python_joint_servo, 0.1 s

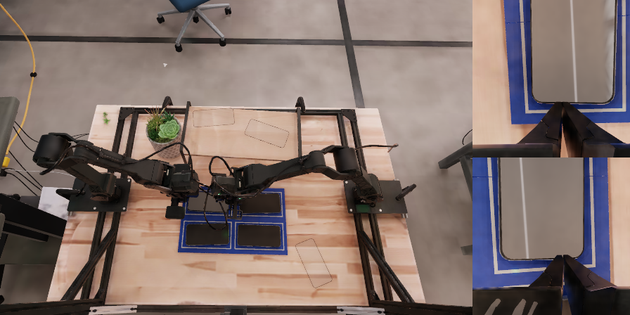R joints 3 126 94 -40 6 5, -10 26 36, 8 30 -95, 100 -6 7, 0. L joints -4 84 42 -33 -3 1, -8 181 41, 5 -26 -96, -100 6 -6, 0. Camera -308 11 1028, 42 -1 -91, 0 -100 1
right.servo_j([0.058, 2.205, 1.635, -0.705, 0.105, 0.091])
right.gripper.move(0.000)
left.servo_j([-0.066, 1.466, 0.737, -0.575, -0.056, 0.010])
left.gripper.move(0.000)

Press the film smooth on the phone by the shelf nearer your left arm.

right.servo_j([0.029, 2.257, 1.717, -0.735, 0.094, 0.058])
left.servo_j([-0.116, 1.263, 0.583, -0.623, -0.071, -0.039])
